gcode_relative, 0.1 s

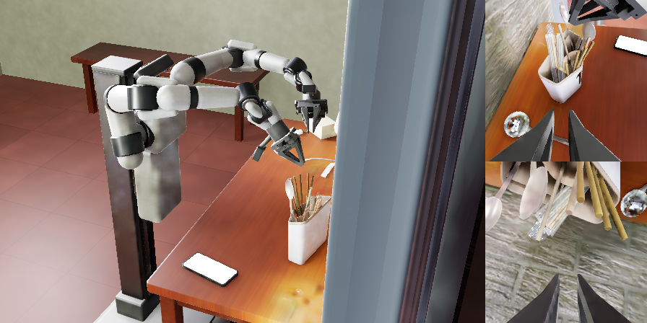R 555 -49 283, 67 -3 -74, -18 96 -20, 15. L 525 126 303, 27 -80 -53, -96 -26 -11, 13. Base. Camera 1035 -1514 1133, -36 80 -49, 91 41 0

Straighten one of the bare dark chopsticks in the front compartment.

T1 G91 G1 X-6.1 Y15.3 Z-8.2 A-3.4 B-2.9 C-2.2 S20.3
T2 G91 G1 X0.0 Y0.0 Z0.0 A0.0 B0.0 C0.0 S12.7
